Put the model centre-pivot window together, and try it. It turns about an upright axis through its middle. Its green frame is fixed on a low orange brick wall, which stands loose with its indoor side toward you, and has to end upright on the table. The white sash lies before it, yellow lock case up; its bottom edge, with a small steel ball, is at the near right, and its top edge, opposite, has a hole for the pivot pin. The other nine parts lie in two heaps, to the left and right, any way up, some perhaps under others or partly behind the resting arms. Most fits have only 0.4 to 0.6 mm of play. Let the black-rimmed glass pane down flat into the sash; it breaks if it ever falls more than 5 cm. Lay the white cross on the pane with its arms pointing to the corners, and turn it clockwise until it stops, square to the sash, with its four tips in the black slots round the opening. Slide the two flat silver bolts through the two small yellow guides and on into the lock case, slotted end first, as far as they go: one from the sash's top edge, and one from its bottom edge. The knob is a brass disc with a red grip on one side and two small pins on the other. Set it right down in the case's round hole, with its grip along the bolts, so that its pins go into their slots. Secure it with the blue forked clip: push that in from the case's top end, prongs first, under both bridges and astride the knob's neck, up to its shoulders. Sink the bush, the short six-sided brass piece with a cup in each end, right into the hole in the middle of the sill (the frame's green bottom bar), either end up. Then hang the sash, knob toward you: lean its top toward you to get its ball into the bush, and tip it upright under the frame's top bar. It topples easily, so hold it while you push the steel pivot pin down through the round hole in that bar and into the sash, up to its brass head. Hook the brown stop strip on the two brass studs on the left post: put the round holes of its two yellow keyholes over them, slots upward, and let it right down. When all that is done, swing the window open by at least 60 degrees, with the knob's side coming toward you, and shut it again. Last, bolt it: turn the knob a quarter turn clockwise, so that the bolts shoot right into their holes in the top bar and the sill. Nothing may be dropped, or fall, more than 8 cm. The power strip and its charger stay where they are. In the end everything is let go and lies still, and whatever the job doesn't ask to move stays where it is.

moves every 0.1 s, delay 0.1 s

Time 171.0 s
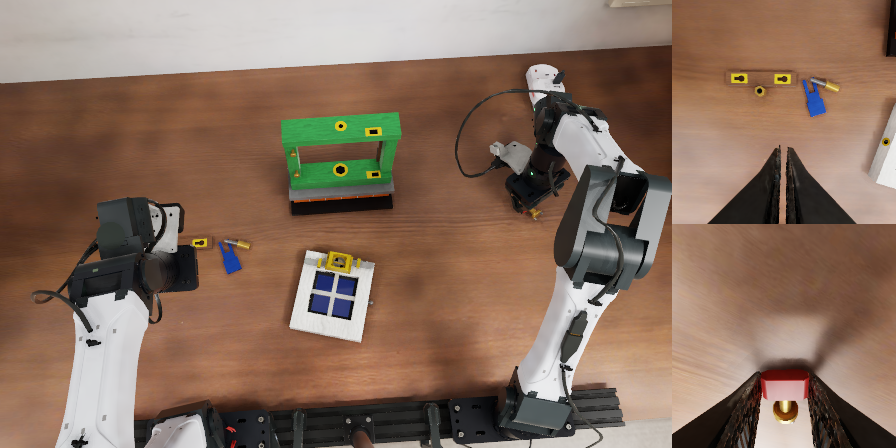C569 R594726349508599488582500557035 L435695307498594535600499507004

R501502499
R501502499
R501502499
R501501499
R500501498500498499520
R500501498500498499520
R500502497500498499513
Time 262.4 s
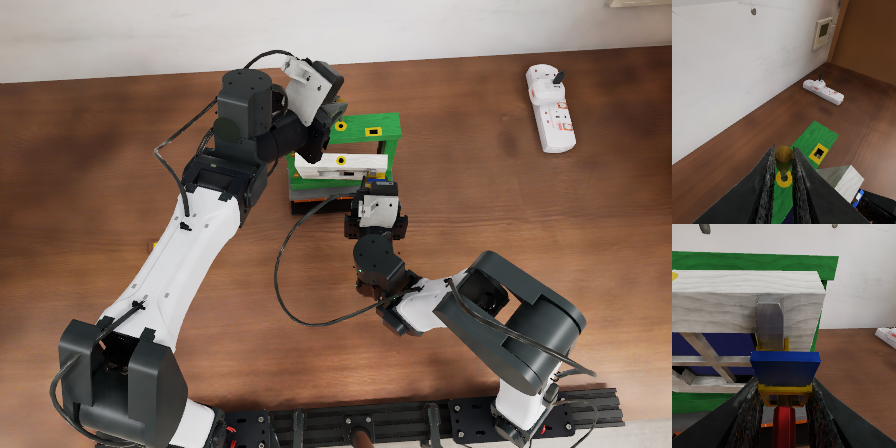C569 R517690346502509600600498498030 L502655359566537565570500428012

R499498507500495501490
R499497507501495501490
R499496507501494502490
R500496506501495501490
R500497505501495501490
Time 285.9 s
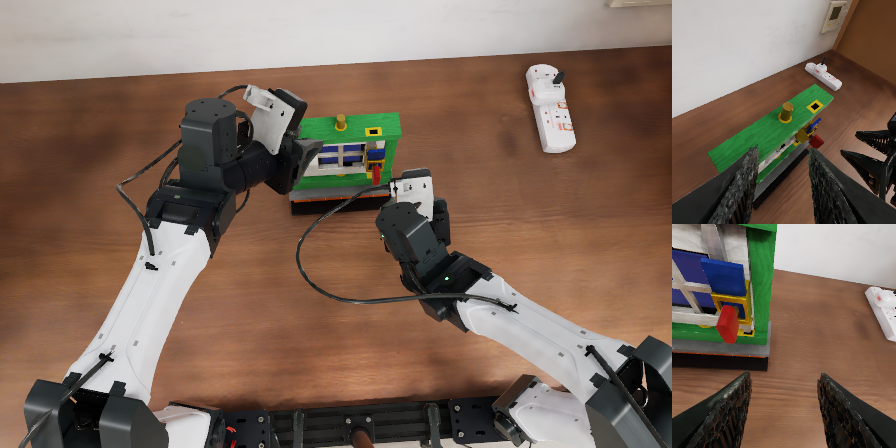C569 R533689336505557582598482506052 L489660347562547563576485437039

R521485501491498502500 L476512500486484495500
R522489499490497503500 L476510501487484495500
R524491499488497503500 L476507501487484495500
R523489500490497504500 L477504502489485495500
R522489500490497506500 L477504503489485495500
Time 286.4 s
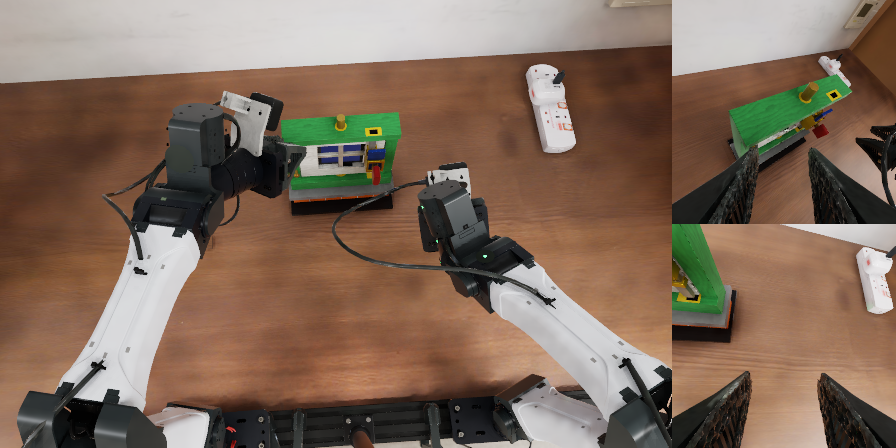C569 R548693334511572569597479507052 L483663345556554563582471451039

R524491499488497507500 L476504502489484495500
R522490499489497507500 L477503503490485496500
R522489501490497509500 L477502503491483496500
R525491501489497510500 L475502503490482496500
R522492502491497510500 L477502503491483496500
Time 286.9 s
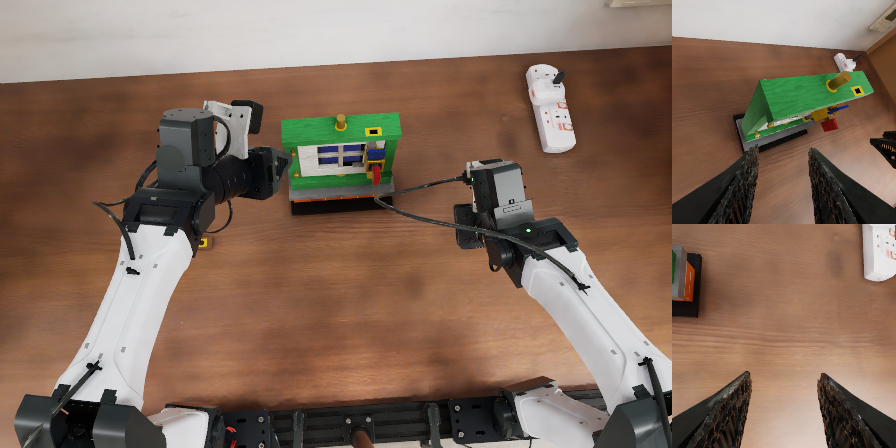C569 R564695331511586550598484507052 L477668343550563560587459471039

R522493501491497512500 L475503503491483496500
R524493500491497513500 L474505503490482496500
R521492502493498512500 L476505503491483497500
R507490505498496510500 L475506503490482496500
R496488507502495507500 L472509501488480496500
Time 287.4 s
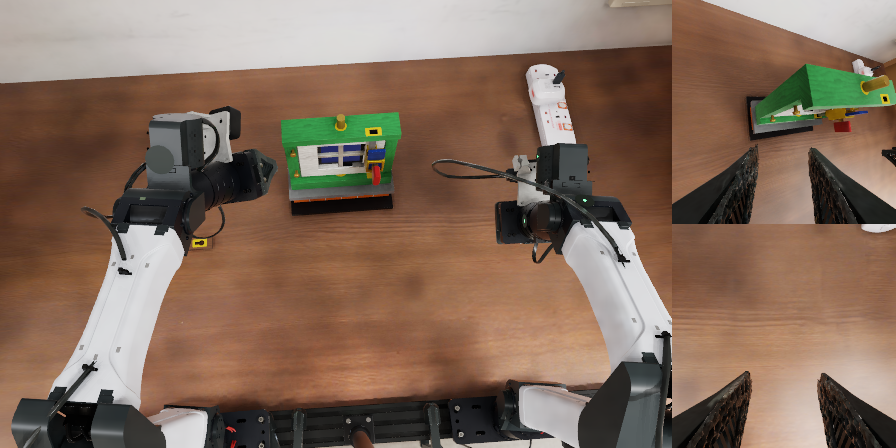C569 R578697328504594533600495504052 L471672341543569558588452492039

R494487507503496505500 L469512501486478495500
R495488506503497504500 L468514501485477495500
R496488506503498503500 L468516502485477495500
R497488506503498503500 L468520502484476495500
R498490505502499503500 L468523501483476495500
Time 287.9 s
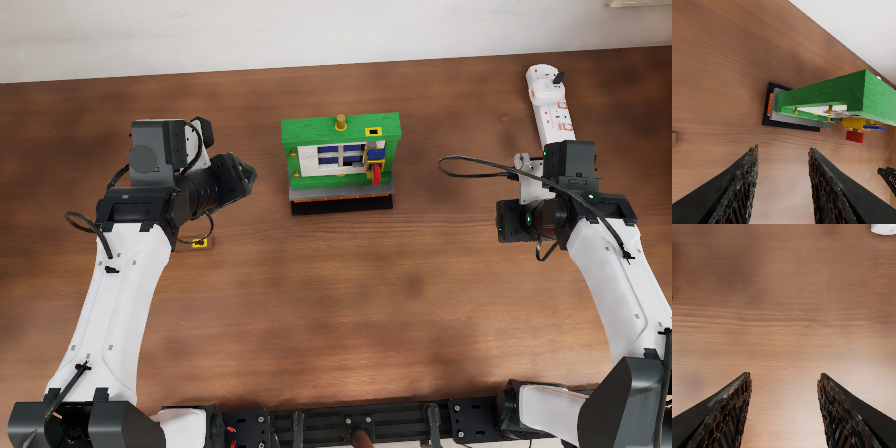C569 R577697329500594533600498507052 L463675338536576554583448518039

R499494503 L468524501483476496500
R499497501 L468523501483476496500
L468524500483476496500
L468524500483476496500
L468525499483476496500
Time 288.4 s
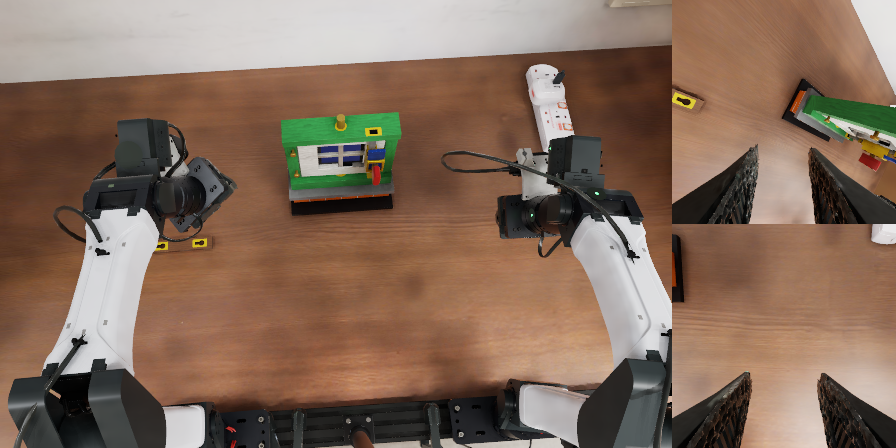C569 R576694330497594535600501508052 L453684335529585543570450552039

L468526498484476497500
L468527497484476497500
L468527496483476498500
L468528496483476498500
L468528497483476498500
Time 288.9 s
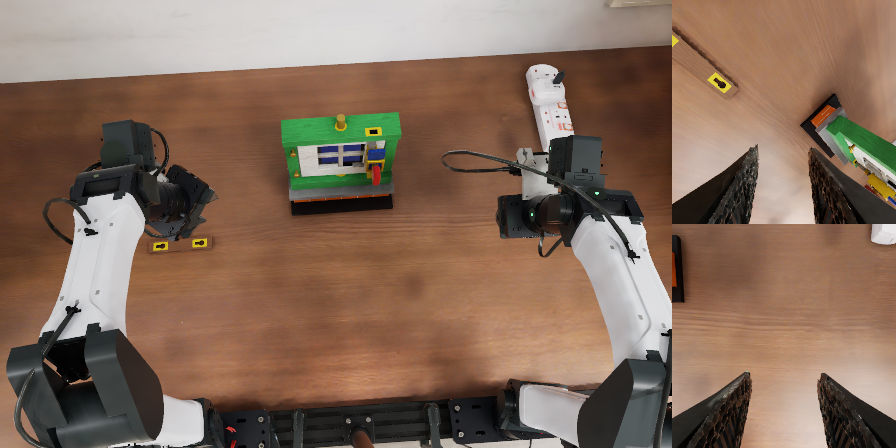C569 R576694330497594535600501508052 L444692332525591532550460577039

L467528496483475498500
L467528495483475499500
L467528494483475499500
L468528494483476500500
L467529493483476500500
